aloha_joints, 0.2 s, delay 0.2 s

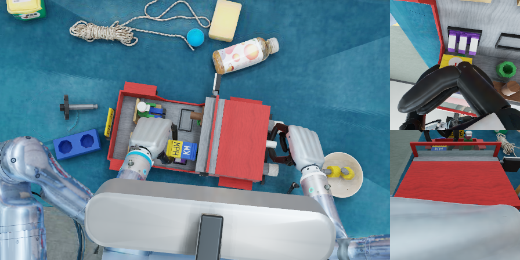R joints 52 -74 -6 -115 -35 72 -5, 376 -162 120, 2 86 -50, 100 -3 0, 16, tips -28 100 106, -50 114 131, -53 87 95, -55 85 65, -70 83 53. L joints -80 -82 -7 -123 -7 80 27, 338 75 117, -19 -65 -74, 98 -6 -20, 40, tips 23 97 120, 45 125 140, 38 76 82, 48 74 63, 62 70 51. Camera 222 6 1112, 17 2 -99, 12 -99 0
[-1.398, -1.439, -0.116, -2.149, -0.130, 1.397, 0.475, 0.42, 0.023, 0.097, 0.120, 0.045, 0.125, 0.140, 0.038, 0.076, 0.082, 0.048, 0.074, 0.063, 0.062, 0.070, 0.051, 0.915, -1.300, -0.096, -2.006, -0.617, 1.255, -0.090, 0.17, -0.028, 0.100, 0.106, -0.050, 0.114, 0.131, -0.053, 0.087, 0.095, -0.055, 0.085, 0.065, -0.070, 0.083, 0.053]

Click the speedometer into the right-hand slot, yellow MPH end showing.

[-1.432, -1.453, -0.135, -2.141, -0.180, 1.412, 0.491, 0.00, 0.023, 0.097, 0.120, 0.045, 0.125, 0.139, 0.038, 0.076, 0.082, 0.048, 0.074, 0.063, 0.062, 0.070, 0.051, 0.915, -1.300, -0.096, -2.006, -0.617, 1.255, -0.090, 0.00, -0.029, 0.100, 0.106, -0.050, 0.113, 0.131, -0.053, 0.087, 0.095, -0.055, 0.085, 0.065, -0.070, 0.083, 0.053]
